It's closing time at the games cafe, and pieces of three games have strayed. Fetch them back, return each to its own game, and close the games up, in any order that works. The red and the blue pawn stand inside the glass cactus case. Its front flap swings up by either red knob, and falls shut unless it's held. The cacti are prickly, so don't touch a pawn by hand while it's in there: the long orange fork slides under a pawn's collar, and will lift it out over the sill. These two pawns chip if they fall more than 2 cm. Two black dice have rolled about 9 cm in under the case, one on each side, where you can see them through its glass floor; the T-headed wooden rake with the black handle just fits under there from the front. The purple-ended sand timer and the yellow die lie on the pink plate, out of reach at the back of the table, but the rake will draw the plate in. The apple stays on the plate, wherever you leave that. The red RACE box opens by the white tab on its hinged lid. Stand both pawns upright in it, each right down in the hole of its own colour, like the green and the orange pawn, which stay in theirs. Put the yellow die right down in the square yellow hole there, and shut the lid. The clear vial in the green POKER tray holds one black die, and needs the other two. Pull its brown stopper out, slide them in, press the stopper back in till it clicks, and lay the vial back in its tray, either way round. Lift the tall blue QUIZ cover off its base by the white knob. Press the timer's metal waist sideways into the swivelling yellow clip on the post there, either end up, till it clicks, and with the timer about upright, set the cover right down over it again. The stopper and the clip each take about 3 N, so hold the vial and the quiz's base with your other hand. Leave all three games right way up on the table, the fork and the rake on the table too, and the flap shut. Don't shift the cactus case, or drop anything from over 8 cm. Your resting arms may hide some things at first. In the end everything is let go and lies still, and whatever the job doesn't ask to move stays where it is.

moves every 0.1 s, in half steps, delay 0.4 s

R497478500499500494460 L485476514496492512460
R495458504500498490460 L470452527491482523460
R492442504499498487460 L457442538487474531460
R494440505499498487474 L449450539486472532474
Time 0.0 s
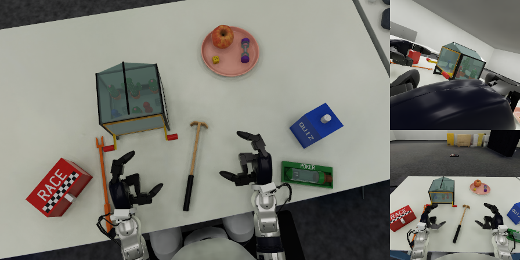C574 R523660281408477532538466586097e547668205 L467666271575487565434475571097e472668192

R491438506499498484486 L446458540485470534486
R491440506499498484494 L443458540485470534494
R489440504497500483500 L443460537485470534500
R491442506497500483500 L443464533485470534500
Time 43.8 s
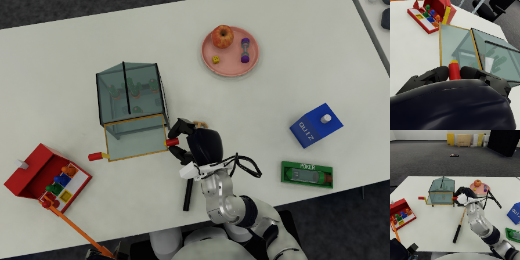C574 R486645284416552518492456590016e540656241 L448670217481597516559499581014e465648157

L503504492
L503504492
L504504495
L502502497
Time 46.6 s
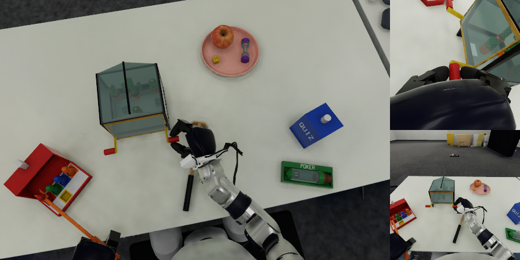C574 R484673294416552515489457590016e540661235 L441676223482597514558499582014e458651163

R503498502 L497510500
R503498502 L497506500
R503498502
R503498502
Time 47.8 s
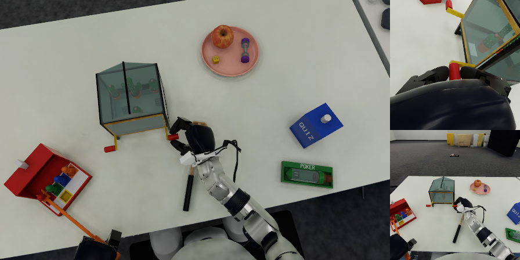C574 R484674295416552515490457590016e539660236 L441678223482597514558500582014e459653164

R502500501500500500524 L531502478
R497502498500498500516 L531502478
R522484494500498500511 L531490478
R547468490500498500508 L531480478499500502490
R541470488500500500507 L523480485
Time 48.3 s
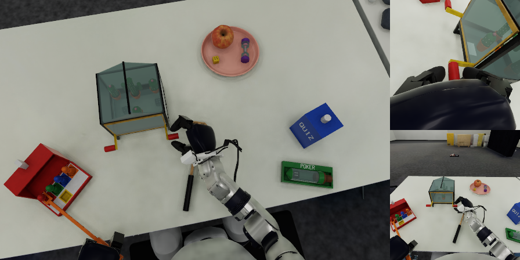C574 R485673296416552516491457590029e540660236 L443679221482597514557499582014e462653162

R525470479504492491506 L509474484502484501490
R521474471511484478505 L499468477500470500490
R524482461514478471505 L470474493501462498490
R518492456513476469505 L443484513503460500490
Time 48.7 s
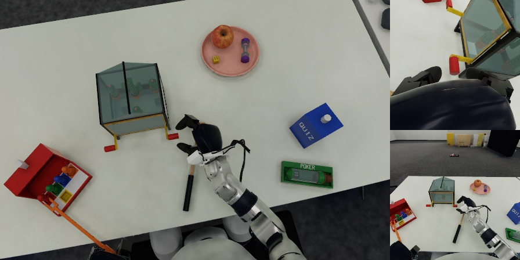C574 R490671295416552516490457590037e544660236 L448677217481597513557500582014e468651159

R512498467508484479505 L447496515501470498490
R513502469510486480505 L445502514500470497490
R515504469512484477505 L437504521500470497490
R519502471511486478505 L442504522500470497490
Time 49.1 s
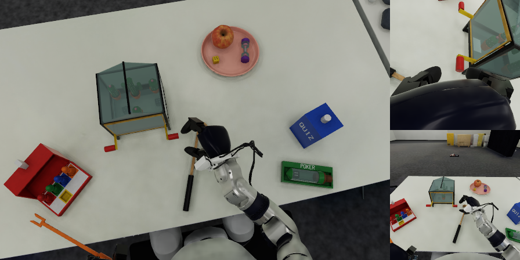C574 R494667290422562511475454585038e551660235 L446673215478597510543500590014e471649157

R515500469509484477500 L440512521498468496490
R515500466511484476500 L435514524498466496490
R516502472509486477500 L439514522498470499490
R511498471511486478500 L439520519496468499490
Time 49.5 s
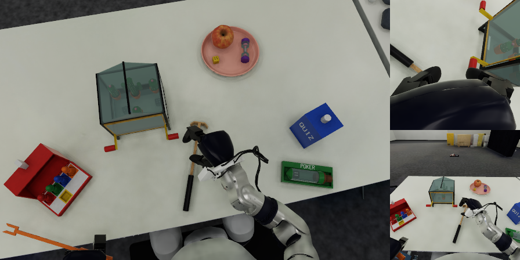C574 R496667285430571507460453578038e557659235 L435672219476597508526499597014e465653161

R513498469513484475500 L433524523496466499490
R512498474513486479500 L440520521496470499490
R511498468515484476500 L453538513494474501490
R510498463516482472500 L463556510496478502490
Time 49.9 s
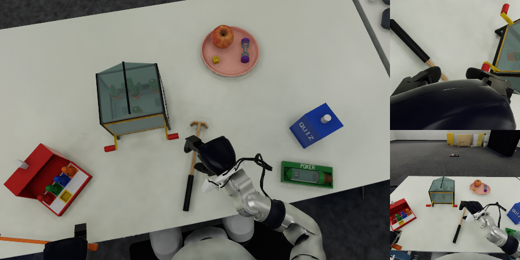C574 R498667278440580504445455571039e562657235 L425674224477597505508497600014e460657168

R509496457518478469500 L475556507498486503490
R510496456517478467500 L486548502498494503490
R508498459517478467500 L494524501
R505500459519478467500 L498508503
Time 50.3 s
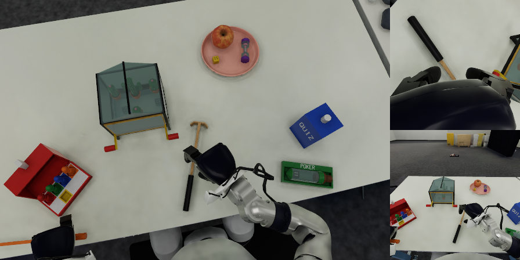C574 R500667272452588504431460560039e565654236 L415679228478597500490498600014e457660175

R501504466519478467500 L499498504
R497508470517478467500 L499496504
R486514485517478467500 L499496504
R478518493517478467500 L498496503
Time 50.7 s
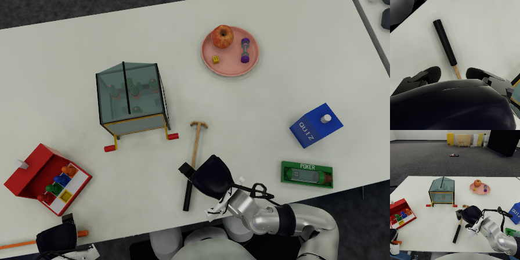C574 R500667263470595507415470544039e567650238 L413687228477597498486499599014e459662177

R486516502511486478500 L499498502
R494520508509494484500
R496520509506496489500
R495520514507498490500
